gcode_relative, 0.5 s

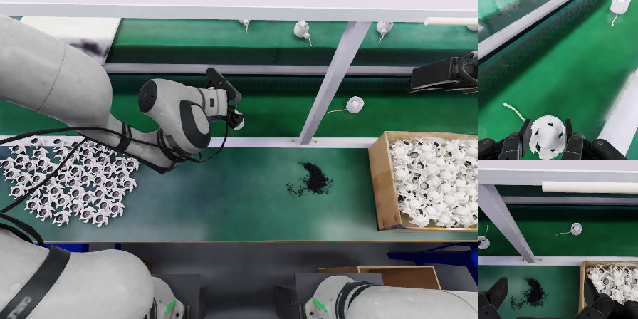R 353 -305 415, 52 -1 -86, -2 -100 -1, 89. L 556 21 59, 42 -54 -73, -79 -61 0, 43. Camera 76 27 720, 43 -2 -90, -1 -100 2

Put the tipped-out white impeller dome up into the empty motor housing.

T1 G91 G1 X0.0 Y0.0 Z0.0 A0.0 B0.0 C0.0 S89.2
T2 G91 G1 X1.6 Y-1.7 Z-2.1 A0.0 B0.0 C0.0 S2.8
